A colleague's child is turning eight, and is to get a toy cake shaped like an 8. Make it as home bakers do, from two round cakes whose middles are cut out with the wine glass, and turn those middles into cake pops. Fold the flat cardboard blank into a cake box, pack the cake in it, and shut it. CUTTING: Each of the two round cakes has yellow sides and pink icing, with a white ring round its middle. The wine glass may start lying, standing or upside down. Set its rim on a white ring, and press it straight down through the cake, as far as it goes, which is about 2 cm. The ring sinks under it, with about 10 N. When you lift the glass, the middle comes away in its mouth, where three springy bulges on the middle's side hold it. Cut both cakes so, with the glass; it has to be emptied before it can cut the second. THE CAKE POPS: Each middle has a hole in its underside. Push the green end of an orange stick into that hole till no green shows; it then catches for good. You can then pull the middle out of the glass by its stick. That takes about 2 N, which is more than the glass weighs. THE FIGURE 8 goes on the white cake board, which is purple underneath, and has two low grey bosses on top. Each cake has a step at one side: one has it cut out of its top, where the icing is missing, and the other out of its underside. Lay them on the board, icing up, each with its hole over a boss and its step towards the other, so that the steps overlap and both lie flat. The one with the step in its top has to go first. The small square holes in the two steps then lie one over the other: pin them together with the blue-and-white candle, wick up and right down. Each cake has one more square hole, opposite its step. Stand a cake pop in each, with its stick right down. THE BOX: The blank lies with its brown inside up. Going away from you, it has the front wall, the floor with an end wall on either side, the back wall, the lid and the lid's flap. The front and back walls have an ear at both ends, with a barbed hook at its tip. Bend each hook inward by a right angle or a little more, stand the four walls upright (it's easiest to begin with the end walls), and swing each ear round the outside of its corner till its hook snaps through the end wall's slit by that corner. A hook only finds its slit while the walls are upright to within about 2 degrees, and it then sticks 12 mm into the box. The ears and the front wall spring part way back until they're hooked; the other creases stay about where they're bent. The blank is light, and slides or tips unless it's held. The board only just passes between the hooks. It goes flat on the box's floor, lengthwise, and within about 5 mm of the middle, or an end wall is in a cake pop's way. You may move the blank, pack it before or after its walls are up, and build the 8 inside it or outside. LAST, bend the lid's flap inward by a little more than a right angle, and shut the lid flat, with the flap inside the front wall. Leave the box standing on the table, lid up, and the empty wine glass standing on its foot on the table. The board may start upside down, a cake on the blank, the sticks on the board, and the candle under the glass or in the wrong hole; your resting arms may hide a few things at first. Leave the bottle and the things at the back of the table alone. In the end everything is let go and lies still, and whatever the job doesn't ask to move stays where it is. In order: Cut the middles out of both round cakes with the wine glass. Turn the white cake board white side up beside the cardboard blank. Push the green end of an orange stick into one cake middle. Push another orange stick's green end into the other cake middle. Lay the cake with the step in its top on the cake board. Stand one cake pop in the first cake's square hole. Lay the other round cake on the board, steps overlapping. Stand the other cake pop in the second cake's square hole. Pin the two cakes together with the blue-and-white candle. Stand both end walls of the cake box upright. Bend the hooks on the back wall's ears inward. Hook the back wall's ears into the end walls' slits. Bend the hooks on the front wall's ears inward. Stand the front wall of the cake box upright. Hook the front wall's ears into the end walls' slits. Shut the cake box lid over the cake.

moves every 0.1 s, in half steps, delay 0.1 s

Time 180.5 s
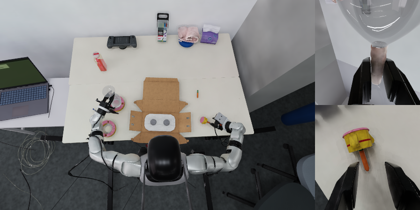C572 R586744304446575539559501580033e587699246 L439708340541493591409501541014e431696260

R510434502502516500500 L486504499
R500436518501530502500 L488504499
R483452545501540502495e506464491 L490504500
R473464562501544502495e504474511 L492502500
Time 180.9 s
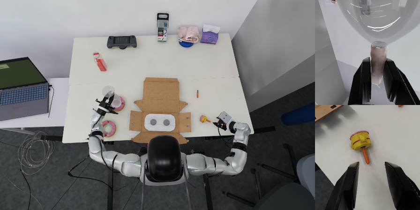C572 R587735305451575544567500574032e589694244 L438709339541493591409500541014e431696260

R468488566500544502500 L494500501
R467506562495544503500
R470520559494546501500
R471530555491546502500
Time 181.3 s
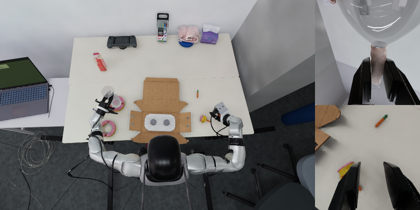C572 R582730318464572558584498554029e589693248 L437709339540493592408500540014e431696259

R472538551489546502500
R474538549490544500500
R476544548490544498500
R478544548490544498500
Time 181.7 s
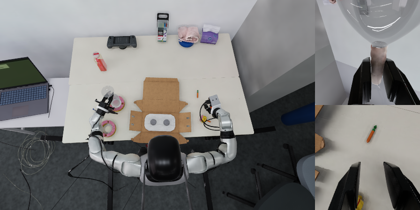C572 R575733330478572566595501530029e585700258 L437709339539493592408500540014e431696259

R490534526491530496500
R495532521493526496500
R496530524495524495500
R484528531497524497500
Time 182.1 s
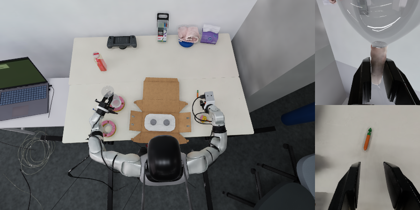C572 R572739337491574567599502511029e578707266 L437709339539493592408500540014e431696259

R500518518497518493500
R501516515497516495500
R501514515499514496500
R494514517500512498500
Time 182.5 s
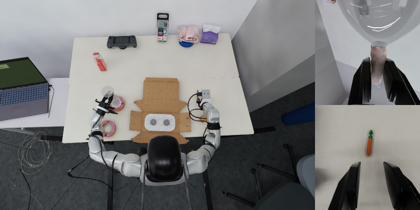C572 R570742341498575566600502500029e572711271 L437709339539493592408500540014e431696259

R498510516501512496500
R498506516501510496500
R496506516501510496500
R497506514501508494500
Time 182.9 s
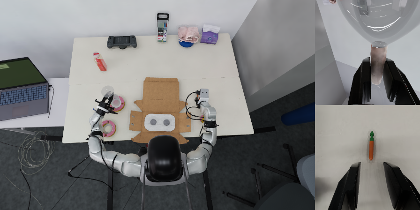C572 R569745343503575566600503493029e569712273 L437709339539493592408501540014e431696259

R495504513501506496500
R498500510501504496500
R499498506
R499496506
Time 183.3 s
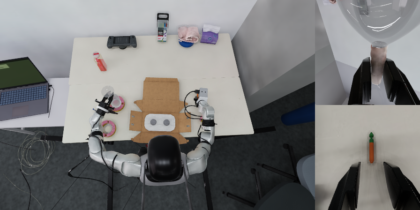C572 R568746344506576565599502489029e567713275 L437709339539493592408501540014e431696259

R499494506
R497494505
R497494503
R497496503
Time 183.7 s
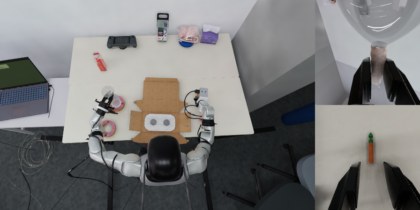C572 R569746345506575565599502488029e567713275 L437709339539493592408501540014e431696259

R497496503
hold
hold
hold
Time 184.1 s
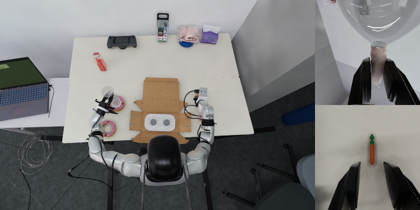C572 R568746345507575566599501489029e567712275 L437709339539493592408501540014e431696260

hold
R503514507 L500512498497500497490
R503528515 L499522498495502495490
R504536517 L497528497495500497490
R504538517 L496528499
R501532513 L497524497
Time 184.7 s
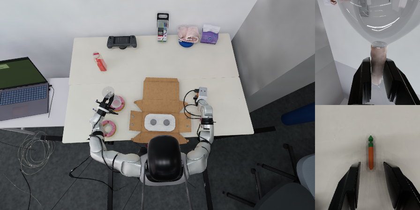C572 R569749347507575566599500489029e566712276 L437712339540494592408504540014e431698260

R502526509 L500524498498502501490
R499516504 L501528496494502501490
R498508501 L501536496490502500490
R496504499500500500471 L503542495488502499490
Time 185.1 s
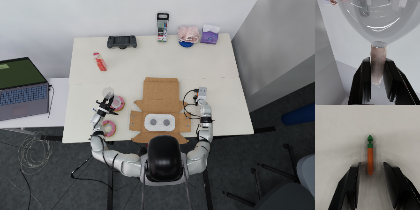C572 R570753349508575566599500489029e565711277 L436714339540493592408502540014e432700261

R496502499500500500471 L506544493490502500490
R496502499500500500484 L506544493488502499490
R499504498500500502494 L506546491486502499490
R499504498500500502494 L507546489484502500490
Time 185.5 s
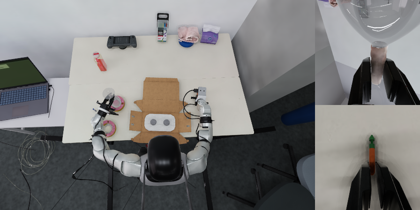C572 R569753349507575566599500489006e565712277 L436716340540493592408502540014e433701262

R500504498500500502494 L507550489484502500490
R500494498 L507550489484502498490
R500484498 L505548489484502498490
R500470498 L505544489486502499490
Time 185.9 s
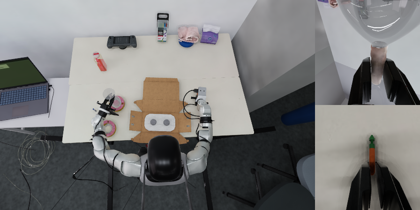C572 R569752349507575566599500489007e565711277 L436718339539494592408503539014e434702262

R500458500 L507538489488504499490
R486450497502484499494 L505528495492502500490
R475446492505466495494 L503528497492502498490
R462450485506454493494 L505524497494502499490
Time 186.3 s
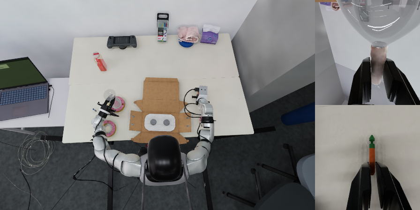C572 R569746349506574567600499493007e567710277 L437720339540495591409503540014e434703262

R449462480504450493494 L502522499494500499490
R444466477504450493494 L502520499494500499490
R446468477504452493494 L502516499494500499490
R446468475503452495494 L502516499494500499490
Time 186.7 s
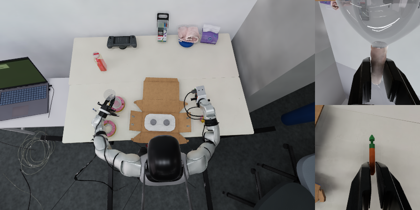C572 R563738346490572569598493521007e573707274 L437720339540494591409503541014e435703262

R446468475503452495494 L503518497492500500490
R448466476503452495494 L503518497492500500490
R446468475506452493494 L503518497492500500490
R450464478506454493494 L503518497494502501490
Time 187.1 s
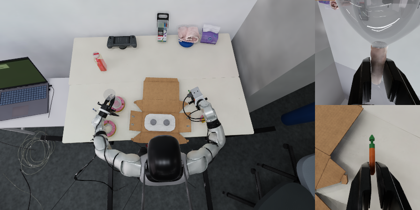C572 R554733341474572565587489547007e577702273 L436720339540494592408503540014e435703262

R449462480508454494494 L503518497494502501490
R453462481506454493494 L503516497494502501490
R454462479506454493494 L503516497494500499490
R456462479506454493494 L502514499494500499490
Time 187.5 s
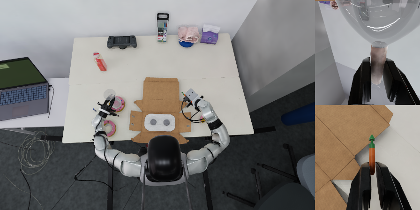C572 R544726337457571556567484572007e579697273 L437720339540494591408503540014e435703263

R457464480506454491494 L502512499
R457464482508454492494 L502512499
R457464482508456492494 L503512497
R458470486506458493494 L503512497
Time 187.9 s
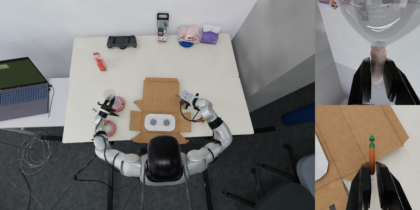C572 R535720333446572544543479588007e579692274 L437720339539494592408503540014e435703262

R461476493506462493494 L503512497
R471484499505472495494 L503512497
R478492505502486499494 L503512497
R482494508 L503512497
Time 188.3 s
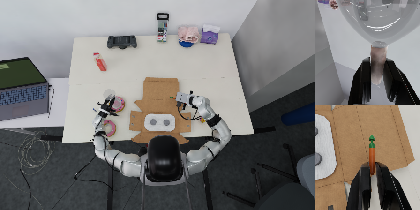C572 R529717331441573535525475594007e578690277 L436720339539494592408503539014e435703262

R483494510 L503512497
R489494512 L503512497
R491494514 L503512497
R491494514 L502512499
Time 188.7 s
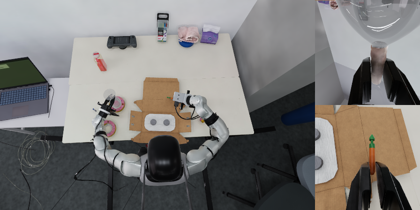C572 R525718331440573533522476594007e576691279 L436720339539494592408503539014e435703262

R491494514 L502512499
R493492513 L502512499
R500492510 L503512497
R504492509 L503512497
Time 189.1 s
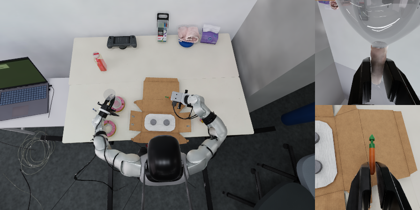C572 R523718332440573533522476594007e574691281 L437720339539494592408503540014e435703262

R504492509 L503512497
R504492509 L503512497
R504492509 L503512497
R503492507 L503512497
R501492504 L503512497
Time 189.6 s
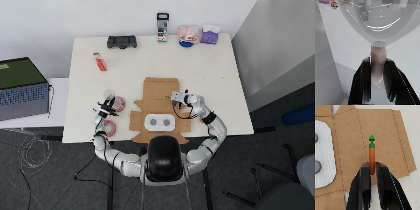C572 R523718332440573534524476594007e574691281 L437720339539494592408503540014e435703262

R501494504 L503512497
L503512497
L503512497
L503512497
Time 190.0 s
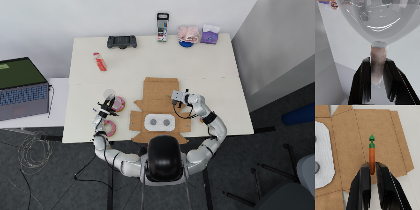C572 R524717333440572535525475594007e574691281 L437720339539494592408503540014e435703262

L503512497
L503512497
L500502500498500500490
L500494502502500500490
L500490500
L500488500
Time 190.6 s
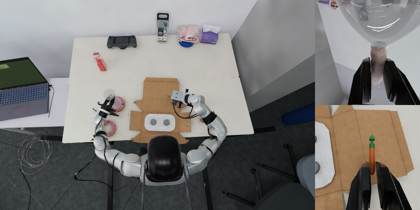C572 R524717333440572535524475594007e574691281 L436720339539494592408503539014e435703262

L502484500
L502480500
L500474500
L500468502
